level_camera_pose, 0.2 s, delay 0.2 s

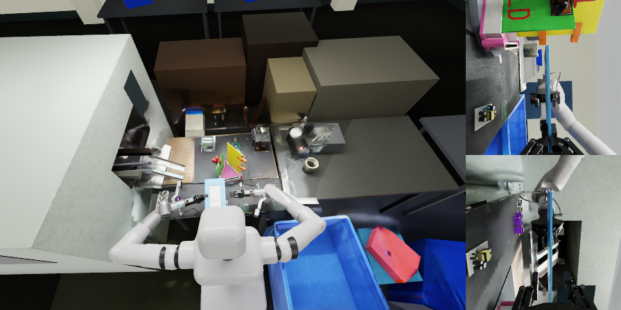R -24 1201 469, -100 0 -7, 0 -100 0, 35. L -182 1200 459, 94 0 33, 0 -100 0, 4. Camera 1330, -1 85 53, 100 2 0
R494800367400500493500400500035 L455800365594500533500400500004

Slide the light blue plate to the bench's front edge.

R496800366400501499499401517036 L455800365594500533500400500000
